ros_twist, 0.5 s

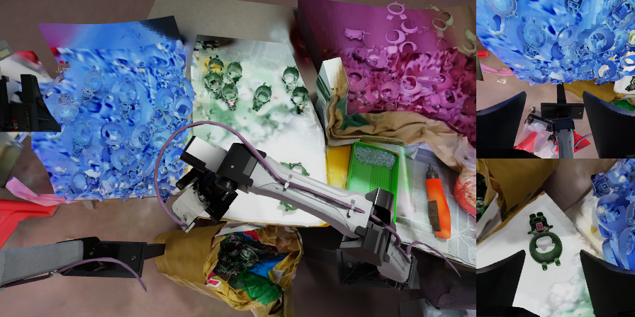R 188 100 107, -23 46 -86, 62 75 23, 84. L 276 448 311, 44 1 -90, 2 -100 0, 87. Camera 74 11 705, 34 1 -94, 3 -100 0

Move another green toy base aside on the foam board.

right_twist: {linear: {x: 0.001, y: 0.002, z: -0.039}, angular: {x: 0.00, y: 0.00, z: 0.00}}
right_gripper: {position: 0.085}
left_twist: {linear: {x: 0.000, y: 0.000, z: 0.000}, angular: {x: 0.00, y: 0.00, z: 0.00}}
left_gripper: {position: 0.087}
